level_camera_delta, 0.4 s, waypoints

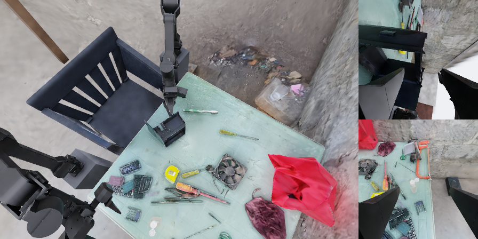R -211 582 -104, 64 64 -43, -55 -1 -84, 86. L -39 703 315, 8 18 -98, 11 -98 -17, 61. Camera 862, 0 93 37, 100 0 0

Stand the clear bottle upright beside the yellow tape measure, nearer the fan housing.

R572636482509492512500 L499492510500500500499
